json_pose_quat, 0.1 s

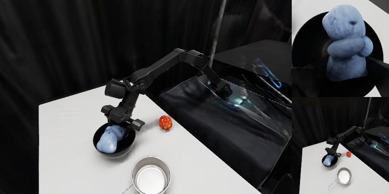R 583 -71 61, 55 15 -82, 51 -84 19, 65. Camera 680 342 523, -42 -71 -57, -85 52 -2
{"arm": {"position": [0.583, -0.071, 0.061], "rotation": [0.010, 0.912, 0.285, 0.296], "gripper": 0.065}}

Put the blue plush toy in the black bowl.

{"arm": {"position": [0.583, -0.071, 0.058], "rotation": [0.011, 0.912, 0.283, 0.296], "gripper": 0.086}}
